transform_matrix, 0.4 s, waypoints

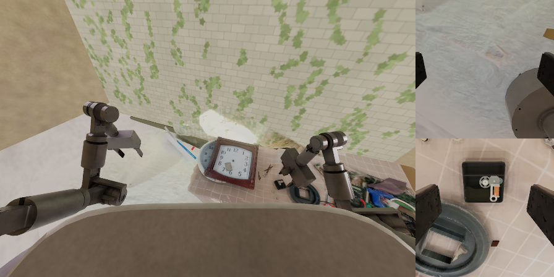R 386 -400 79, 0 0 -100, 99 16 0, 69. L 487 430 185, 4 -1 -100, 1 -100 1, 94. Base. Camera 57 3 815, 65 2 -76, 0 -100 -2
right matrix: -0.157 0.988 -0.003 0.386 0.988 0.157 0.001 -0.400 0.002 -0.003 -1.000 0.079; gripper: 0.069
left matrix: 0.999 0.013 0.038 0.487 0.014 -1.000 -0.007 0.430 0.038 0.008 -0.999 0.185; gripper: 0.094
base: 0.000 0.000 0.000

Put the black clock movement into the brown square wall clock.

right matrix: -0.163 0.987 -0.004 0.390 0.987 0.163 0.001 -0.400 0.002 -0.003 -1.000 0.019; gripper: 0.068
left matrix: 0.999 0.014 0.038 0.487 0.015 -1.000 -0.008 0.430 0.038 0.009 -0.999 0.185
base: 0.000 0.000 -0.001
